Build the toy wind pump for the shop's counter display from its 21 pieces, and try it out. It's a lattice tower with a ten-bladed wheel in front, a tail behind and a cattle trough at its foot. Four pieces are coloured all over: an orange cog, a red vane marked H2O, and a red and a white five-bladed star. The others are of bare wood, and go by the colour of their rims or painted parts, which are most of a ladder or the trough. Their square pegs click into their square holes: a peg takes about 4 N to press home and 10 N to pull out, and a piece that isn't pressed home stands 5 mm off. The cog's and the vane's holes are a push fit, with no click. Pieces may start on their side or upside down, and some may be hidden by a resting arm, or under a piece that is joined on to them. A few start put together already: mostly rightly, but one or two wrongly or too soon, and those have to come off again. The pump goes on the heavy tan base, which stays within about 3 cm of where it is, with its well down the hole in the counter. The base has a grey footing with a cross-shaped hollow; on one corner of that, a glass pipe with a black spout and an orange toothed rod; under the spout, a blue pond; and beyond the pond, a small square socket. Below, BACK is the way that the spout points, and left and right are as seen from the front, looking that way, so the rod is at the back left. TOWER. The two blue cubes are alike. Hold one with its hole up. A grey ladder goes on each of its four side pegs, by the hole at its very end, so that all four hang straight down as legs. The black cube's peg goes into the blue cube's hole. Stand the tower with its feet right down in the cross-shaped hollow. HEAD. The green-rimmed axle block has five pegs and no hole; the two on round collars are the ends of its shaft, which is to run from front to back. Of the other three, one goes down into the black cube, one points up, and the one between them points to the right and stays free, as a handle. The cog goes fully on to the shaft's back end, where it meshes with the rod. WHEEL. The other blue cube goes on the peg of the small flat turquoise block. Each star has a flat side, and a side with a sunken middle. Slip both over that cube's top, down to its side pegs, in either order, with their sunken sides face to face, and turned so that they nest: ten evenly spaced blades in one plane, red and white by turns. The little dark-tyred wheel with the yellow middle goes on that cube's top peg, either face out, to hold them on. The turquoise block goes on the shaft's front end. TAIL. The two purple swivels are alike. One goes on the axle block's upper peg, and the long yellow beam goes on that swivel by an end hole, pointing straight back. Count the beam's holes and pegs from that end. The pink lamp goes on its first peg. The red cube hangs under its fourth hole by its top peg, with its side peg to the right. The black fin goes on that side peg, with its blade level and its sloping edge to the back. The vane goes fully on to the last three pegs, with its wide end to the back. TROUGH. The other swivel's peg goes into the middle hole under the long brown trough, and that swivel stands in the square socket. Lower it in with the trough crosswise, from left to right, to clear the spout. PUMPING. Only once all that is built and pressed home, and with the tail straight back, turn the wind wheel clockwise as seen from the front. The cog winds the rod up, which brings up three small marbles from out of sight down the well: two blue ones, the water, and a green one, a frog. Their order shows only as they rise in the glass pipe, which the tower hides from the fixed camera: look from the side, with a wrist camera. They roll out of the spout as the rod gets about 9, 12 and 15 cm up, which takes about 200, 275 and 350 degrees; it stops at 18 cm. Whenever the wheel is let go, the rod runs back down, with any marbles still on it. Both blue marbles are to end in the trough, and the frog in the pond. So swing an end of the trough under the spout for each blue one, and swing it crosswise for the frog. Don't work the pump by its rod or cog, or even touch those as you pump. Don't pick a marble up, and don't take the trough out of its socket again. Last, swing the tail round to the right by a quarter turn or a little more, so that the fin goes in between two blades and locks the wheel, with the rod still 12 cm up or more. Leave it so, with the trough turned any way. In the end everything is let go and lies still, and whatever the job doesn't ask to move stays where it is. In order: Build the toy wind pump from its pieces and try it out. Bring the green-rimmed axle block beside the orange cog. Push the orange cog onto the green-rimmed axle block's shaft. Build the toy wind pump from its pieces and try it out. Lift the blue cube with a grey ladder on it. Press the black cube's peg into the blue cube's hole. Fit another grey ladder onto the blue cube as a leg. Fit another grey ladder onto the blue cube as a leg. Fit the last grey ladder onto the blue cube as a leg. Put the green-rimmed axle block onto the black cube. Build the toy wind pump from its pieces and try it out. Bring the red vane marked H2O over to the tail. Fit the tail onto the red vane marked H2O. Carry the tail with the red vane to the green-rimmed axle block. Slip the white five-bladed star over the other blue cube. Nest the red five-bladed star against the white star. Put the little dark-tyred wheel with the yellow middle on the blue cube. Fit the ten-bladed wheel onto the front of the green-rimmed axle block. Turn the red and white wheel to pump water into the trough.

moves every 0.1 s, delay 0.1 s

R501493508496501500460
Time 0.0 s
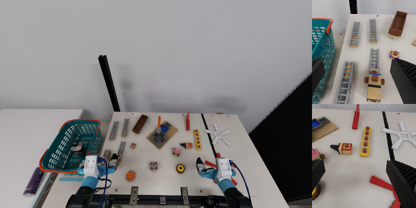C546 R580676319493551585600500508095 L438672322502543590600492502095

R502486517492501500460
R501482529489500500466
R500482537487500500485
R500489529491500500495
R490499525492496500500
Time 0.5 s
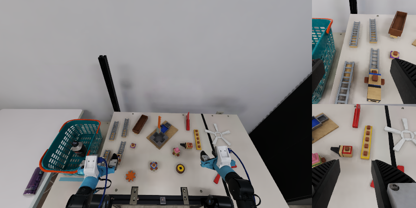C546 R580671329492564577600503508048 L438672322502543590600492502095

R480509523490491499500
R478509520491491499500
R474511517492490498500
R470514515493489498500
R468516515492489497500
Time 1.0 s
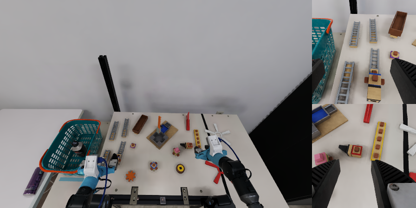C546 R570676336482574565598505521048 L438672322502543590600492502095

R466518512492488497500
R465519510493488496500
R465519508493488496500
R475513507496492497500
R478511505497493497500
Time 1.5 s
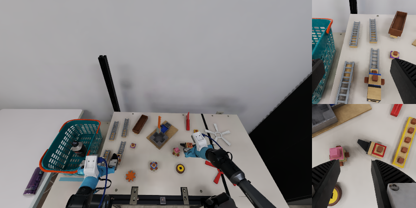C546 R556685340476583551593505536048 L438672322502543590600492502095

R480510504497494497500
R480510503497494497500
R483510503498494498500
R486508503499495498500
R488506503499496498500
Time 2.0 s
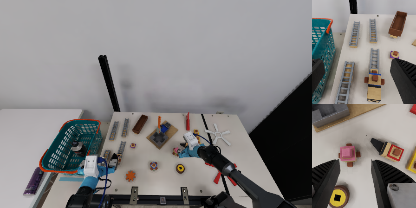C546 R549690340474586544590505543048 L438672322502543590600492502095

R489504503499497499500
R493502504
R493503504500498499500
R492503503500497499500
R491504502500497499500
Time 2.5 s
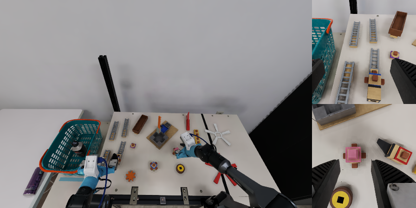C546 R546692340474587542589504546048 L438672322502543590600492502095

R493503502
R495501503
R497500504
R498500504
R499499504
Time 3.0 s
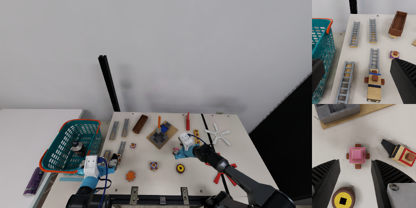C546 R545693339474587541588504547048 L438672322502543590600492502095

R499499504
R499499504
R499499504
R499499504
R499499503
R499500503
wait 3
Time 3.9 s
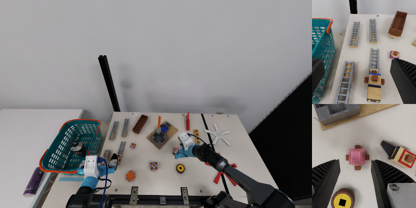C546 R544692340474587541588504548048 L438672322502543590600492502095

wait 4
R498507503
R497514505
R498513504
R498515503
R499516502
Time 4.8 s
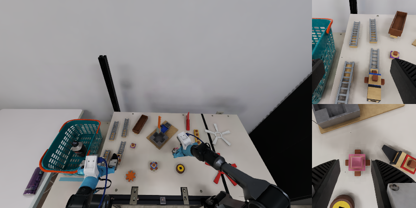C546 R543695343473587542588504548048 L438672322502543590600492502095

R499517502
R500514500
R501513500
R501512500
R500512500
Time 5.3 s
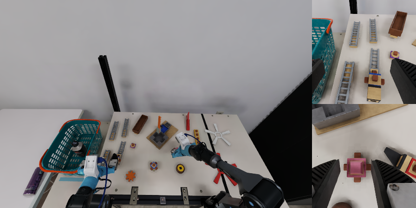C546 R542700345473587542588504548048 L438672322502543590600492502095

R501512500
R501510499
R502508498
R503506497
R503506497
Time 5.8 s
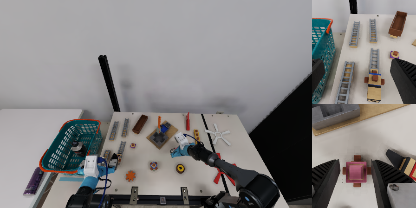C546 R541702346473586543588504548048 L438672322502543590600492502095

R503505496
R503505496
R503505496
R503505496
R503505496
R503505496
R503505496
R503504497
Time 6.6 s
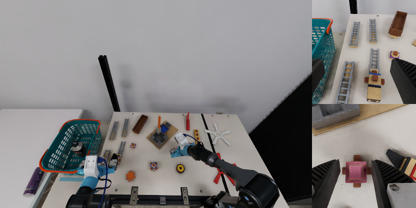C546 R541702345473587542588504548048 L438672322502543590600492502095

R502502498
hold
hold
hold
R501500500500500499460
R500500500500500499460
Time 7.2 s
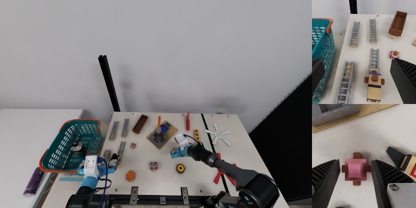C546 R542703345474587542588503548034 L438672322502543590600492502095

R500500500500500499466
R500500500500500500470
R500500500500500500470
R500500500500500500470
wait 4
R500491500 L498487510501500503475
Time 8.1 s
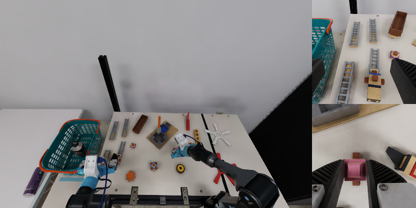C546 R542703345474587542588503548031 L438672322502543590600492502095

R500482500 L497475521502501505475
R500477500499501500490 L496465530503502507487
R499473501499502502490 L497461535505502507500
R498472501499503503490 L497463536505502508500
R498478500496507506490 L497468535504502508500
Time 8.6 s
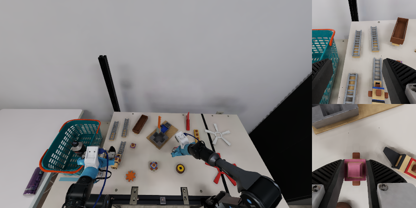C546 R542698345475588540588504547031 L437663331500542591600500500071

R497484500493512509490 L499472533504502507500
R496489500490516511490 L501480523503502504500
R495492500488518513490 L501487513503501502500
R494494501487518514490 L501492507
R492496501486518514490 L502495505
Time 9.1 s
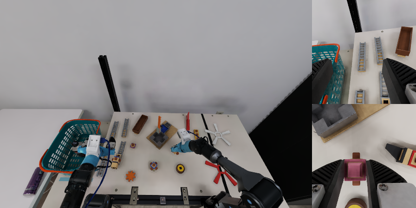C546 R541694345470589535594521527031 L436657339498540592600507499071

R491495501486518514490 L504493511503503503500
R490494501486518514490 L505490516505505506500
R489492502486518515490 L510488526507509511500
R488491503486517515490 L515487532509512516500
R486489504486516516490 L522490536510515517500
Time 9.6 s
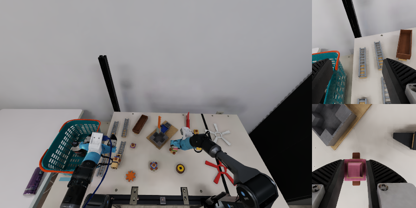C546 R538694345461588528591541498031 L439655345502535594598517492071

R485487504486516516490 L528494536510517517500
R485485505486516516490 L534500532509519516500
R485484506486515517490 L538503529508520515500
R489488504490510512490 L529503519505515510500
R489487505491510512490 L531505516505515508500
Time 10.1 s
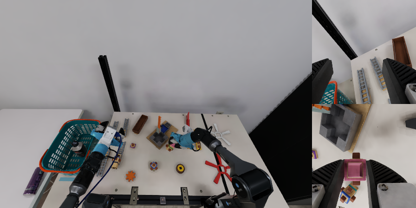C546 R533691347449583523578556472031 L451655357517526595588539473071

R488484506490511513490 L535510516504517507500
R489485506491509512490 L532508512504515505500
R489483507491509513490 L536510510503516504500
R488482507491509514490 L539513509503518504500
R489483506492508512490 L535511507503516504500
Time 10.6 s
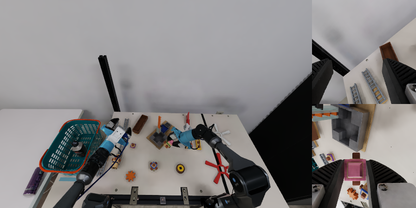C546 R530687350440577522564563455031 L462659362534523591578548459071

R489480508491509514490 L538512504503517504500
R488478510490509515490 L541514502502519503500
R490480509492508514490 L536512501502517502500
R490477509492508514490 L539512498502518501500
R490475511491508516490 L542512497503519500500
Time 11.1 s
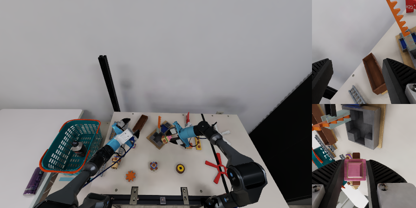C546 R527682354431568524546567441031 L476665362553523582563553444071

R491477510492507514490 L536509496503516500500
R492477509493506513490 L537508494503518500500
R492477509494505513490 L540508492503520499500
R494480507495504511490 L535506493503517499500
R495484504497502508490 L535503490504517498500
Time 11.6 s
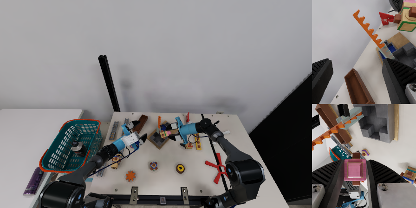C546 R524676359424559526529567432031 L489670359571521567548555431071

R496488501498501505490 L534502490504517498500
R496490500499500504490 L533502490504517497500
R497490499499499504490 L523500493503511498500
R497491499500499503490 L519499493503510497500
R497491499500499503490 L517498493503509497500
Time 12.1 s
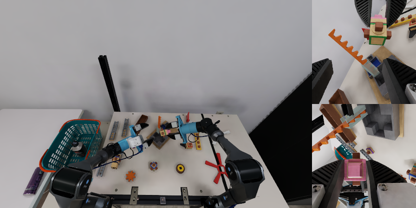C546 R524675359423558526526567430031 L499672355582518554536556426071

R497491499 L518498493503509497500
R497491500 L516498494503508498500
R497491499 L514498495502507498500
R497491499 L513498495502507498500
R497491499 L511498495502506498500
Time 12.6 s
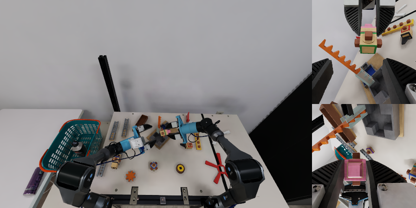C546 R524675359423558526526567430031 L503673353588515546530557424071

R497491499 L511498495502505498500
R497491499 L511498495502505498500
R498493500 L509498497501505498500
R499495500 L506497498501503498500
R499497500 L504497499
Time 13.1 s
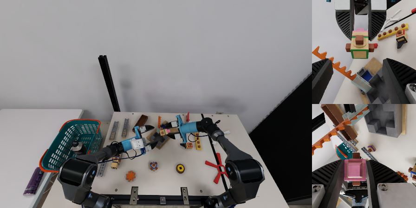C546 R523674359421556526525567430031 L506673351590514541527558423071

L503498499
L503498500
L503498500
L503498500
L503498500
L503498500
L503497500
L502497500
hold
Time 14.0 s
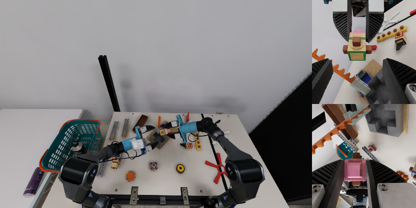C546 R523673359421556526525567430031 L507673351591513540526558423071

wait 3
L506499505
L513499508500501500500
L517500510
L515503511
L512505510
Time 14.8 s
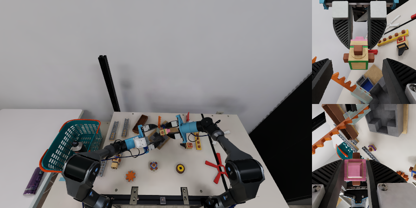C546 R523673359421556526525567430031 L512672353592511539526559423071

L508505508
L506505507
L506505507
L506506507
L506506507
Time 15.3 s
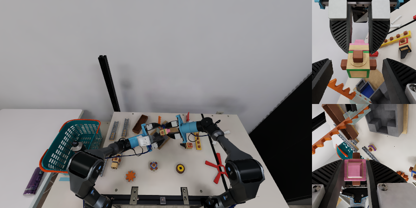C546 R523673359421556526525567430031 L516672355592511539526558423071

L503505505
L502504504
L502504504
L501504503
L499505503
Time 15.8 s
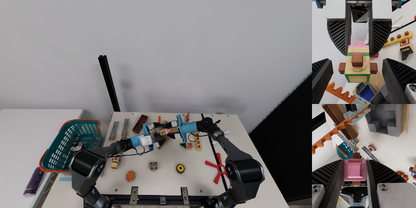C546 R523673359421556526525567430031 L518672356592511539526558423071

L499505503
L499505502
L498504502
L498504502
L498504502
L498504502
L498504502
L499503502
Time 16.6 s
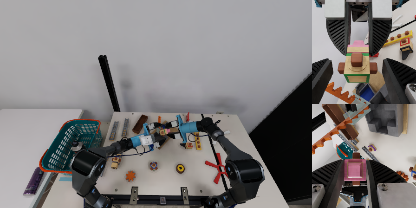C546 R523673359421556526525567430031 L518673356591512539526558423071

L499502501
hold
hold
hold
L500500500500500500460
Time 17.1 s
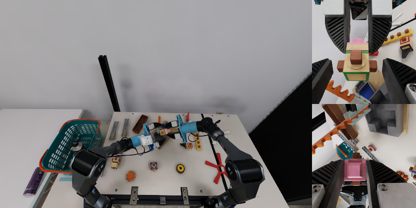C546 R523673359421556526525567430031 L518674356591513540526558423071

L500500500500500500460
L500500500500501500460
L500500500500501500460
L500500500500500500460
L500500500500500500460
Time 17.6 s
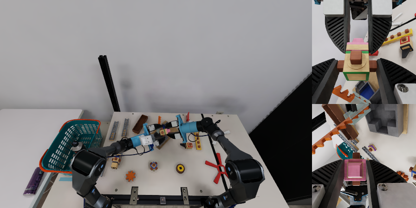C546 R523673359421556526525567430031 L518674357591513540525558423054

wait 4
R503500503501501499490 L497504502499499501490
R506500506502502499490 L494507504498498502490
R509500508502503498490 L492510505497497503490
R512499511503504498490 L490513506497497503490
R514499513504505497490 L489515507496496504490
R516499514504505497490 L487517507496495504490
R518499515504505497490 L485519508495495505490
R520498517505506496490 L483521509495494505490
R521498518505507496490 L481523510494494505490
R523498520505507496490 L480524511494493506490
R524498521506508496490 L478525511493492506490
R526497523506508496490 L476527512493492506490
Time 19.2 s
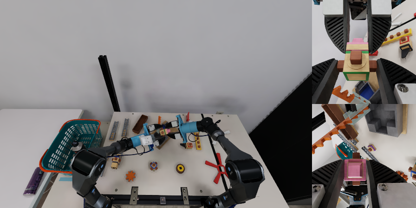C546 R524673359421556525525567430031 L518674356591513539525559423054

R526497523506509496490 L477526512493492506490
R526497523506509496490 L477525511493492506490
R523497518504507497490 L479520508495494504490
R520497514503505498490 L481516505496496503490
R506497500501500499490 L494503495499501499490
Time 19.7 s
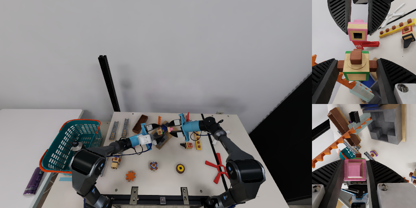C546 R530673364424556532522569431031 L512678360588519545528557423054

R501499495 L502497491500503498490
R499499494499497500490 L503495491501503497490
R498500493499497500490 L503493490501504497490
R498500492498497501490 L503492490502504497490
R497500492498497501490 L503491489502504497490
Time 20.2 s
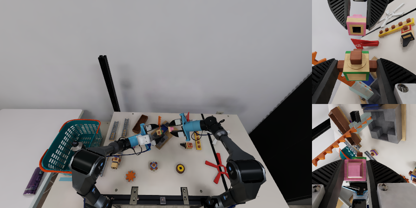C546 R529672362422556529523568431031 L513677359589517542526558422054

R497500492498497501490 L504490489502504496490
R498501494 L502491491502503497490
R499501497 L501493492501503498490
L501495493
L500495494
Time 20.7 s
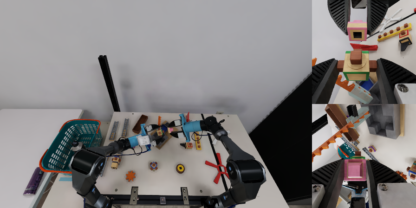C546 R528672360421556526524567430031 L514676357591515540524558422054

L500494495
L500494495
L500494496
L500494496
L500494496
L500494496
L500494496
L500494496
L500496497
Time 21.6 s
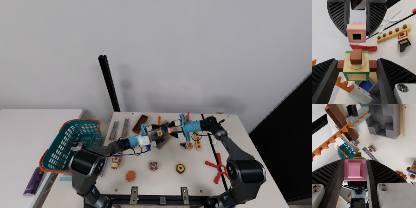C546 R528672360421556526524567430031 L514675356591514539524558422054

L499499498
hold
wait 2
L500500498
hold
hold
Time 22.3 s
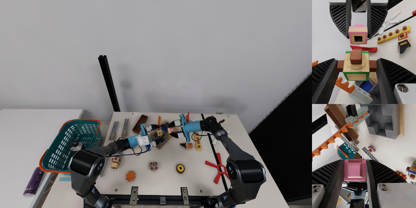C546 R528672360421556526524567430031 L513675356591513539525558422054

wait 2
R507505504504499495490
R515510507507498491490
R524517512511496485490
R532520517514496480490
R537521521515496478490
R539521524515496477490
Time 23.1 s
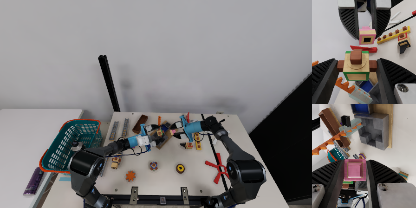C546 R535678361430566527541568440031 L513675356591513539525558422054

R540521524515495477490
R541521525514494477490
R541521525514493477490
R542520525513493477490
R542518525513493477490
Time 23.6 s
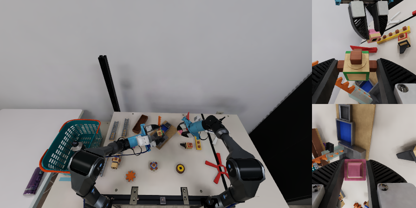C546 R550686367449580532567560456031 L513675356591513539525558422054

R543517526513493476490
R543515527512492476490
R543514527512492476490
R543512528512491476490
R542511528512491476490
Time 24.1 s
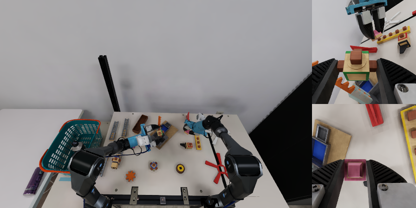C546 R565693374470588537587541472031 L513675356591513539525558422054

R541509528511491477490
R538506527510492479490
R531503523509493483490
R526500521508494486490
R522499520508495487490
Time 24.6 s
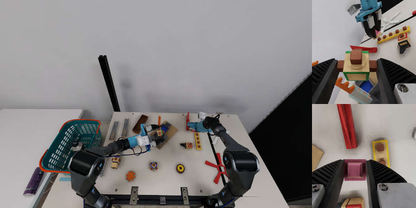C546 R577696380488590542597520486031 L513675356591513539525558422054

R519499518507496489490
R517498517506497490490
R514498515506497492490
R512498514505498494490
R511497514505498494490
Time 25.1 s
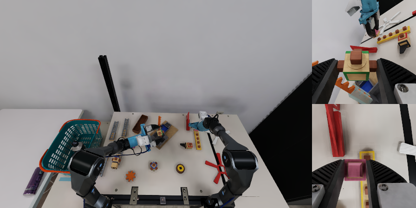C546 R582697383496589545599509491031 L513675356591513539525558422054

R512498513505498494490
R513497514506497493490
R510496513505498495490
R508497510504499496490
R506498508503500498490
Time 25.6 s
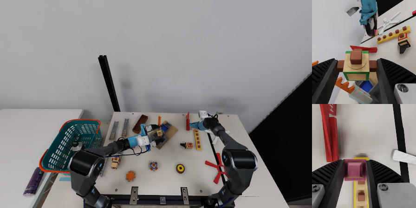C546 R585697385499588547600504494031 L513675356591513539525558422054

R505498508503500498490
R505498508503500498490
R504498508503500499490
R504498508503500499490
R504498508503500499490
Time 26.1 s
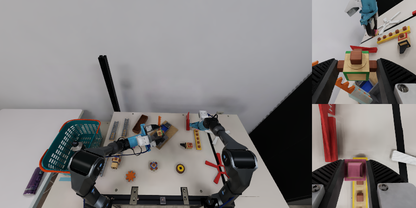C546 R585697385500588547600503495031 L513675356591513539525558422054

R504498508503500499490
R504498508
R504498507
R504498507
R504498507
R503498507
R503498507
R503498506
R503498505
R503499505
R502499505
R502498505
R502498505
R502498505
R502498505
R502499505
R502498504
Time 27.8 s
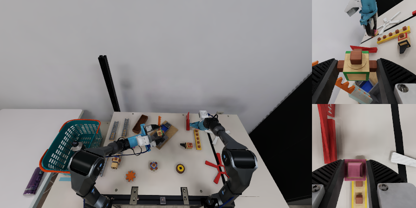C546 R586697386500588548600503495031 L513675356591513539525558422054

R502498503
R502498503
R502498503
R503503502
R503507502
R503510501
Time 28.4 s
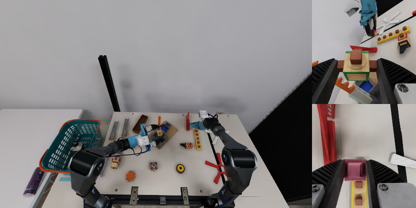C546 R586697387500587549600503494031 L513675356591513539525558422054

R502509499
R502509499
R503508499
R503510499
R503510499
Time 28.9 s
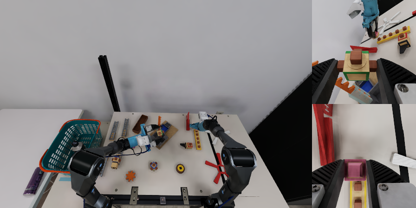C546 R586701386500587549600503495031 L513675356591513539525558422054

R502508500
R502505500
R502503500
R501502500
R501502500
